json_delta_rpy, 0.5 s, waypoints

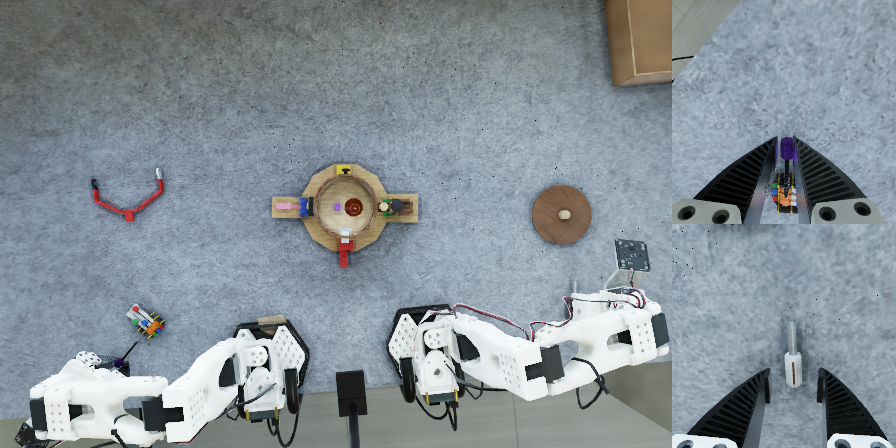R 16 -333 27, 0 0 -100, -17 -99 0, 23. L 5 325 39, 3 2 -100, 70 71 3, 7. Camera 156 -9 696, 1 1 -100, -10 -100 -1

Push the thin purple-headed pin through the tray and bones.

{"right": {"position": {"x": 0.1, "y": -0.3, "z": 0.2}, "rotation": {"roll": -0.1, "pitch": 0.0, "yaw": 0.0}}, "left": {"position": {"x": -1.5, "y": -3.7, "z": -21.3}, "rotation": {"roll": -0.3, "pitch": 0.0, "yaw": 2.1}, "grip": 0.00}}
